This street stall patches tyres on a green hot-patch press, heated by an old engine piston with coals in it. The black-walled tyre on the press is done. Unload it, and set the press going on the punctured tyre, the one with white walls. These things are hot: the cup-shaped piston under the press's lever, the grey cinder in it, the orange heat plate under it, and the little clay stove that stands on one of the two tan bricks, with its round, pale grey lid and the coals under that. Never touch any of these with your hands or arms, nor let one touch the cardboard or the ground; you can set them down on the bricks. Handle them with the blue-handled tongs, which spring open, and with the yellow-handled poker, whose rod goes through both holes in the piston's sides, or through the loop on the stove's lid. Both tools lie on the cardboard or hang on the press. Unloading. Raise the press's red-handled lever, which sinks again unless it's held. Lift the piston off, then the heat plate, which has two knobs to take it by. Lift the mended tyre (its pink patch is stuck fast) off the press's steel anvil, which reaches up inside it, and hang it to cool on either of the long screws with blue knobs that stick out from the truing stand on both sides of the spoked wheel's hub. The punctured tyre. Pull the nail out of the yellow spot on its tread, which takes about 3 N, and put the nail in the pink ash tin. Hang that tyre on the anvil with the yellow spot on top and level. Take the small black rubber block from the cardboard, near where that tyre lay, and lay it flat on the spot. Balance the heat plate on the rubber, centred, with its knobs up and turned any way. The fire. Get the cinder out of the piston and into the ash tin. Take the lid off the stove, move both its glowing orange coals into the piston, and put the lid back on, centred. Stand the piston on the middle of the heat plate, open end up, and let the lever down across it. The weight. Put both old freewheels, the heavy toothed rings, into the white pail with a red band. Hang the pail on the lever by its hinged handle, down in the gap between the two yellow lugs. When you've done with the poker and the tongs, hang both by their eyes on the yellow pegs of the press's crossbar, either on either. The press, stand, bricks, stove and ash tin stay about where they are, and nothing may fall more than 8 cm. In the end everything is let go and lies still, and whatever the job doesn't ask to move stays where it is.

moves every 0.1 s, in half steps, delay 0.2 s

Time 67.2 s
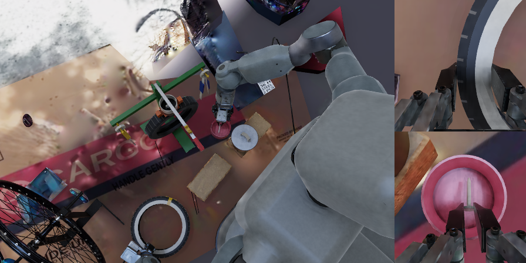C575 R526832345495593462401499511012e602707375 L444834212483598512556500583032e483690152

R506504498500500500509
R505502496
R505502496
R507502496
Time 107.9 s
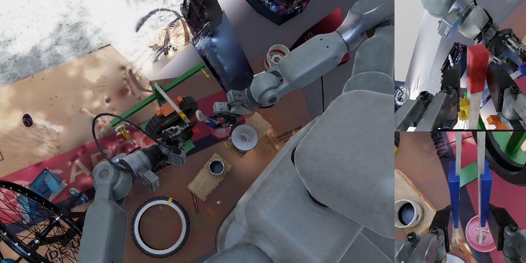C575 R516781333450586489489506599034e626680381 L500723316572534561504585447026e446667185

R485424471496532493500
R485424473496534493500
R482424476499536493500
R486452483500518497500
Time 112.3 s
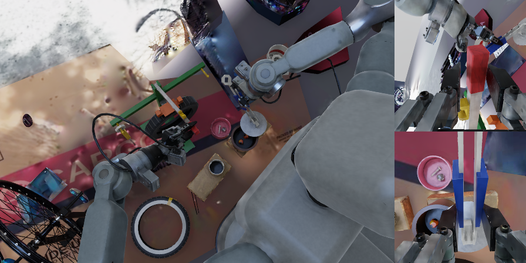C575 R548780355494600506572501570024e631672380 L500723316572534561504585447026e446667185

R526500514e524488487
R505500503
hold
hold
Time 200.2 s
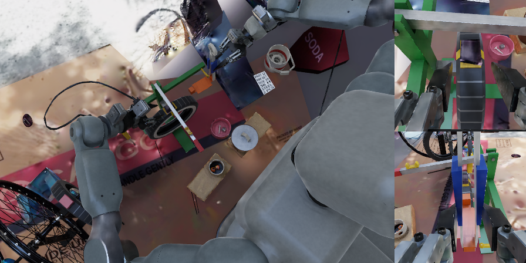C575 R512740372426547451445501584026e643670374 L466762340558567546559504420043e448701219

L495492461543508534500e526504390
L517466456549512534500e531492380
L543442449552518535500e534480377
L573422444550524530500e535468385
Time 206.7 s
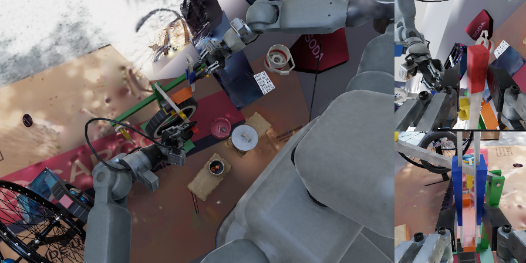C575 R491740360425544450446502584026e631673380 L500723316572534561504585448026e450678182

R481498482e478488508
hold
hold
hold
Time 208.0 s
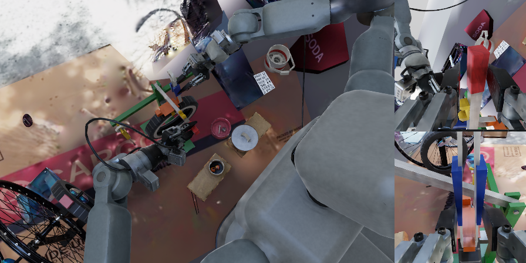C575 R481740350428547449443500582026e619671385 L500723316572534561504585448026e450678182

R503508500502500499507
R503506500
R503504500
R503504500
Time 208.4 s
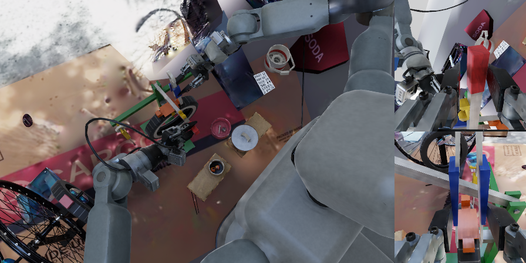C575 R481741351428548450442499582035e619671385 L500723316572534561504585448026e450678182

R503504500
R505494503
R510482505
R516460510
R519440513
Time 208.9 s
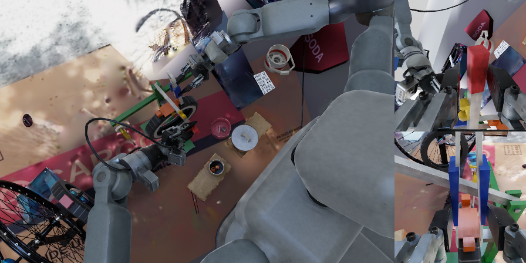C575 R481741351428548450442500582035e619670385 L500723316572534561504585448026e450678182

R509458511
R503482503
hold
hold
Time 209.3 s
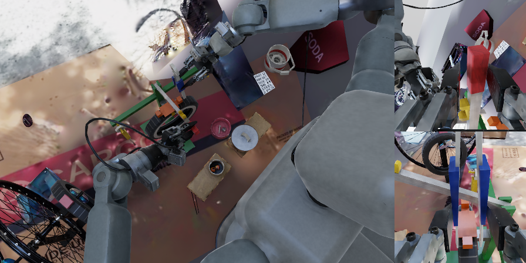C575 R484733353428548450442499582035e623668384 L500723316572534561504585448026e450678182

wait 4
R513500502500502503500e517502493
R547500502498510510500e564502473
R586498501499518517500e611492448
R608490493500522518500e629474429
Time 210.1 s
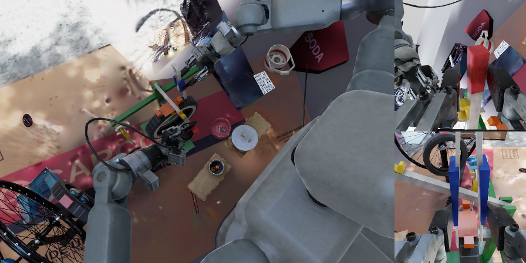C575 R486732353426546451444498583035e628667382 L500723316572534561504585448026e450678182

R599478482500520516500e611460429
R565480477501510510500e568464451
R527492485e525484480
R506500495
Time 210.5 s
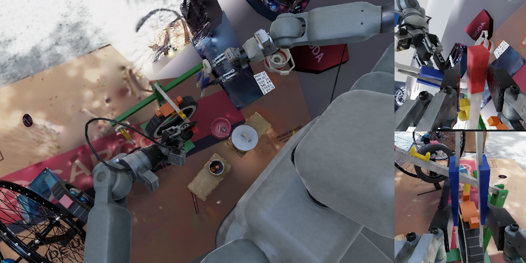C575 R505729353415537463457492590035e649662370 L500723316572534561504585448026e450678182

hold
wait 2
R495524488499500496500e491508508
R486580457497500484500e467526526
R479646407496498471500e433554545
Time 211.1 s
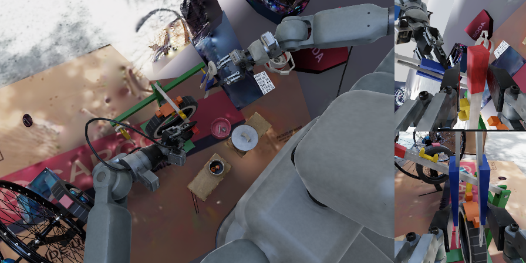C575 R507729352415537463457491590035e650662369 L500723316572534561504585448026e450678182

R490692355498494462500e409582551
R506700319503488460500e397602543
R523680305508484467500e393612527
R531642314510482475500e403608508
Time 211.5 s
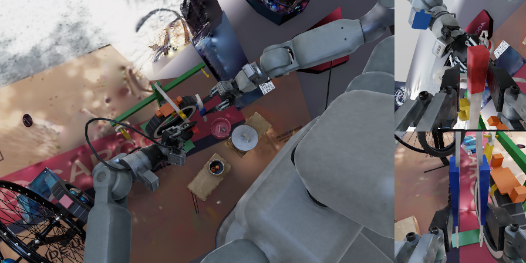C575 R503760333425555464456499590035e637673376 L500723316572534561504585448026e450678182

R530596343510484484500e424592495
R521552399506490492500e452558491
R510518454500494497500e480524496
R504506489
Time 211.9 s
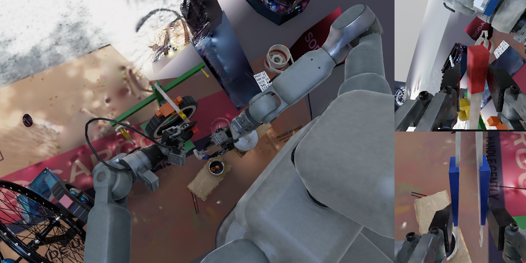C575 R508786301438568462447499585035e620692379 L500723316572534561504585448026e450678182

hold
hold
hold
hold
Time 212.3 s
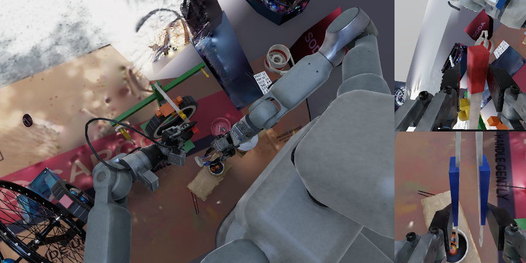C575 R509787297439569461445499584035e618695378 L500723316572534561504585448026e450678182

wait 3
R506520500500500500493
R511540504500502500493
R511550504500502497494
R507546502
R501524502500500500478
R504510502500500500478
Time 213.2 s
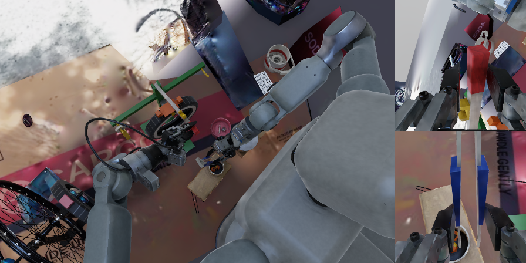C575 R510794298439569461446500584031e617697377 L500723316572534561504585448026e450678182

R503502500500500500485
R503502500502500499490
R503502500500500497490
R503502500499500498490
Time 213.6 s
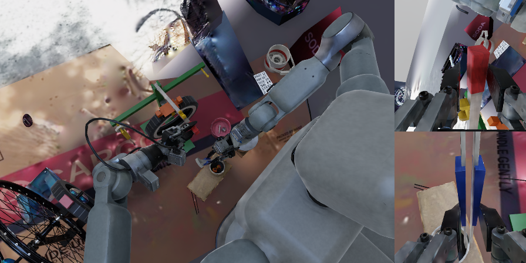C575 R510796298439569461446499584019e617698377 L500723316572534561504585448026e450678182

R503480500
R503460500
R499426498
R494404500
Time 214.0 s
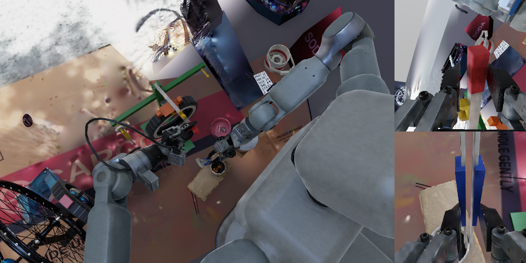C575 R511795298440570461446500584019e617697377 L500723316572534561504585448026e450678182

R493432498
R495472497
R500496500
hold
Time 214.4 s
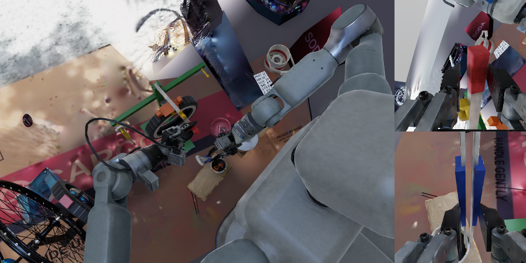C575 R510782298439569461446500584019e621692379 L500723316572534561504585448026e450678182

hold
R497492508500506500490e504498499
R484478527498520501490e511494498
R471464555496536501490e521490497
R474456576496548498490e532486494
R485454595496556495490e536484492
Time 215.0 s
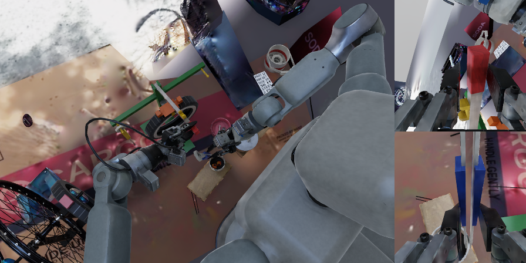C575 R508780302436569467455501589019e622691378 L500723316572534561504585448026e450678182

R505458597496556493490e537480491
R522466592498552489490e535482491
R533472577499544487490e530484492
R534480558501534489490e523486493
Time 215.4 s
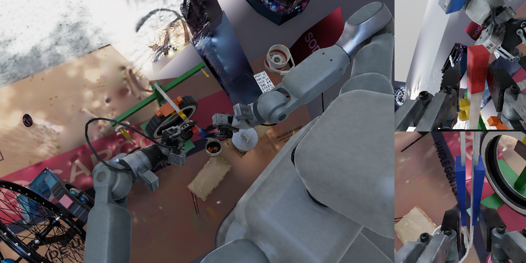C575 R507772322431572492494505600019e629688377 L500723316572534561504585448026e450678182

R525488531501520492490e514492495
R511494509500506497490e506496498
R501496502
hold
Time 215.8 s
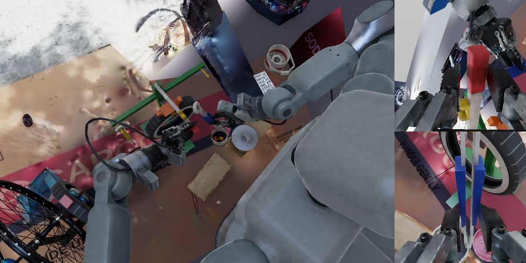C575 R512769333437577506515504599019e633685376 L500723316572534561504585448026e450678182

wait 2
R490488506501502502490e494502502
R462462523502510506490e475508508
R428426539506518510490e449516518
R406394545508520515490e428518524
